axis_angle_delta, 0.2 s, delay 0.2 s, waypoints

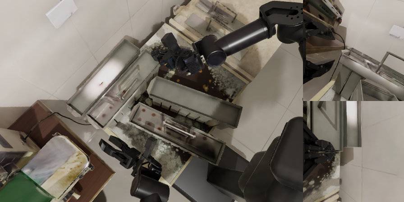R 625 -193 191, 76 -3 -65, -2 -100 1, 3. L 535 265 199, 98 8 -16, -11 -45 -89, 65. Camera 341 192 1065, 16 -21 -96, -79 -62 0

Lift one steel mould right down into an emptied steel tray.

right position: -0.2 2.0 0.0; rotation: 0.39 0.25 0.88 1.6; gripper: 0.0
left position: 0.3 0.2 -2.0; rotation: 0.90 -0.29 -0.33 16.6; gripper: 6.6
